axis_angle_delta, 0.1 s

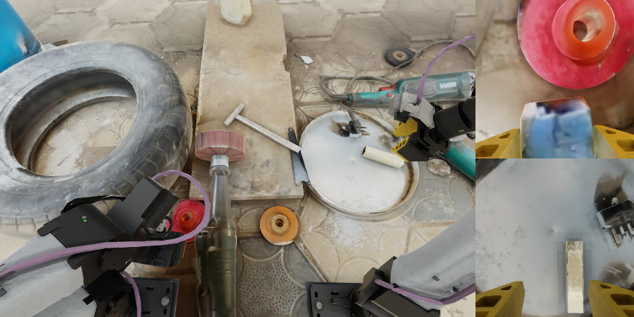R 324 -345 121, 15 44 -88, 93 -36 -2, 47. L 102 166 58, 15 -7 -99, -14 -99 5, 50. Camera 2 -1 625, 48 2 -88, 2 -100 -1

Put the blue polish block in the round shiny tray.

right position: 0.0 0.0 0.0; rotation: 0.51 0.86 0.00 0.1; gripper: 4.7
left position: 0.3 0.0 2.2; rotation: 0.55 0.47 -0.69 1.1; gripper: 4.5
